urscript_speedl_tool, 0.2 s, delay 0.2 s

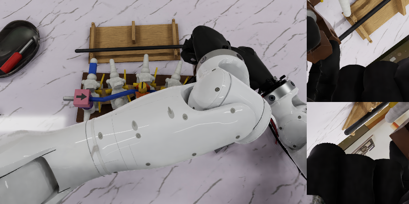R 118 612 324, -99 14 4, -4 3 -100, 18, tips -12 -129 205, -5 -150 197, -24 -125 103, -9 -127 94, 10 -120 89. L 94 574 299, 0 100 1, -6 -1 100, 15, tips 1 148 192, 3 161 184, -15 136 94, 0 135 82, 16 126 79. Camera 700, -2 93 36, 100 2 0

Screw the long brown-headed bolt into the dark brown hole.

speedl(in_tool([-0.002, 0.000, -0.001, 0.00, 0.00, 0.00]), a=5) # right
rq_move(255) # right
set_thumb([0.000, 0.000, 0.000]) # right
set_index([0.000, 0.000, 0.000]) # right
set_middle([0.000, 0.000, 0.000]) # right
set_ring([0.000, 0.000, 0.000]) # right
set_little([0.000, 0.000, 0.000]) # right
speedl(in_tool([0.001, -0.002, 0.002, -0.01, 0.00, 0.87]), a=5) # left
rq_move(255) # left
set_thumb([0.000, 0.000, 0.000]) # left
set_index([0.000, 0.000, 0.000]) # left
set_middle([0.000, 0.000, 0.000]) # left
set_ring([0.000, 0.000, 0.000]) # left
set_little([0.000, 0.000, 0.000]) # left
